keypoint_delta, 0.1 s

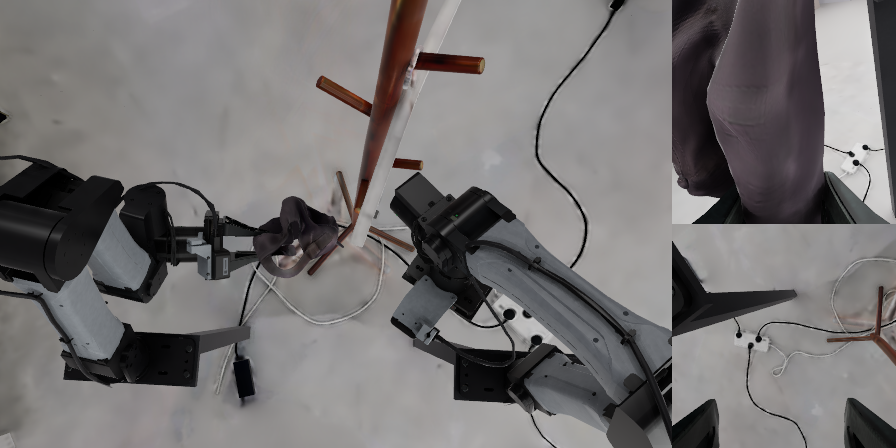R 159 757 26, 5 95 -29, -79 22 57, 63. L -121 807 109, 98 19 3, -4 35 -94, 35. Camera 1833, 0 98 17, 100 0 0

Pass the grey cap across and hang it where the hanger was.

R501502500507497495501502501 L494493518504499537489508529
